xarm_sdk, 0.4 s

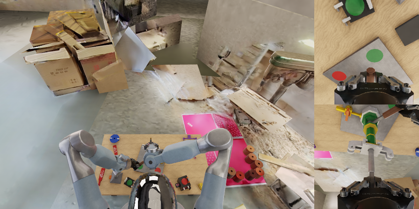R 498 15 664, 71 5 -70, -7 100 0, 11. L 430 104 437, 31 -40 -86, 79 61 0, 20. Camera -59 1 1676, 68 -3 -74, -1 -100 2
right.set_servo_cartesian([497.5, 15.1, 663.6, 179.8, 45.3, -176.3])
right.set_gripper_position(91)
left.set_servo_cartesian([429.9, 104.1, 437.2, 179.9, 30.5, 127.8])
left.set_gripper_position(164)

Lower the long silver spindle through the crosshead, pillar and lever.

right.set_servo_cartesian([496.8, 15.3, 651.2, 180.2, 45.1, -179.8])
right.set_gripper_position(0)
left.set_servo_cartesian([429.7, 104.0, 437.3, 179.9, 30.6, 127.8])
left.set_gripper_position(23)
